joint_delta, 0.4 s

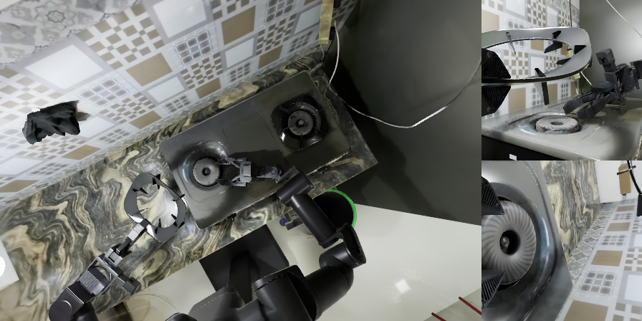R joints 21 -41 -5 -105 -22 1 51, 382 -221 186, 48 78 -40, 85 -53 0, 61. L joints 10 35 5 -104 -57 -66 -1, 339 89 293, 36 -93 -6, -2 5 -100, 7. Camera 290 -283 1146, 9 -5 -100, -50 -87 -1

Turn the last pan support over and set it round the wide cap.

R568468416434455532512519 L500500500500500500500493
